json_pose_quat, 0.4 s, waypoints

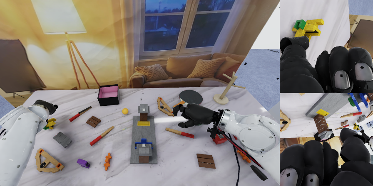R 459 -170 172, -8 67 -73, -98 -19 -7, 34, tips -60 -109 191, -48 -153 203, -50 -116 104, -25 -109 113, -14 -106 107. L 525 485 117, 6 47 -88, 96 23 19, 37, tips -26 115 210, -12 152 212, -23 116 122, -2 109 119, 11 106 112. Camera 164 -9 619, 72 1 -69, 0 -100 -2
{"right": {"position": [0.459, -0.170, 0.172], "rotation": [0.255, -0.726, 0.583, 0.260], "gripper": 0.034, "thumb": [-0.060, -0.109, 0.191], "index": [-0.048, -0.153, 0.203], "middle": [-0.050, -0.116, 0.104], "ring": [-0.025, -0.109, 0.113], "little": [-0.014, -0.106, 0.107]}, "left": {"position": [0.525, 0.485, 0.117], "rotation": [0.123, -0.584, -0.774, -0.213], "gripper": 0.037, "thumb": [-0.026, 0.115, 0.210], "index": [-0.012, 0.152, 0.212], "middle": [-0.023, 0.116, 0.122], "ring": [-0.002, 0.109, 0.119], "little": [0.011, 0.106, 0.112]}}

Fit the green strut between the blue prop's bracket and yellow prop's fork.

{"right": {"position": [0.460, -0.170, 0.172], "gripper": 0.037, "thumb": [-0.059, -0.109, 0.191], "index": [-0.047, -0.152, 0.202]}, "left": {"position": [0.516, 0.504, 0.125], "rotation": [0.043, -0.593, -0.783, -0.185], "gripper": 0.041, "thumb": [-0.025, 0.115, 0.210], "index": [-0.012, 0.151, 0.212]}}
